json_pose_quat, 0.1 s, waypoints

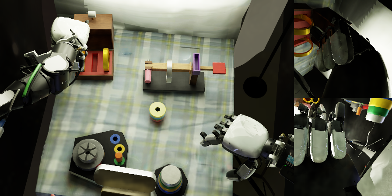R 319 -204 61, -39 65 -65, -70 -67 -25, 80, tips 40 125 69, 42 18 77, 27 75 4, 41 71 -10, 53 70 -27. L 566 189 78, 8 -15 -99, 99 8 7, 35, tips 19 -101 82, 19 -41 83, 19 -74 17, 37 -73 8, 51 -74 -6. Camera 11 -50 1016, 43 4 -90, 8 -100 0
{"right": {"position": [0.319, -0.204, 0.061], "rotation": [0.266, -0.854, 0.309, 0.325], "gripper": 0.080, "thumb": [0.040, 0.125, 0.069], "index": [0.042, 0.018, 0.077], "middle": [0.027, 0.075, 0.004], "ring": [0.041, 0.071, -0.010], "little": [0.053, 0.070, -0.027]}, "left": {"position": [0.566, 0.189, 0.078], "rotation": [0.080, 0.677, 0.731, -0.027], "gripper": 0.035, "thumb": [0.019, -0.101, 0.082], "index": [0.019, -0.041, 0.083], "middle": [0.019, -0.074, 0.017], "ring": [0.037, -0.073, 0.008], "little": [0.051, -0.074, -0.006]}}

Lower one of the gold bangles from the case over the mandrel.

{"right": {"position": [0.319, -0.204, 0.062], "rotation": [0.267, -0.854, 0.307, 0.325], "gripper": 0.077, "thumb": [0.040, 0.126, 0.069], "index": [0.041, 0.018, 0.077]}, "left": {"position": [0.566, 0.186, 0.078], "rotation": [0.080, 0.679, 0.729, -0.027], "gripper": 0.040, "thumb": [0.019, -0.100, 0.082], "index": [0.019, -0.042, 0.083]}}
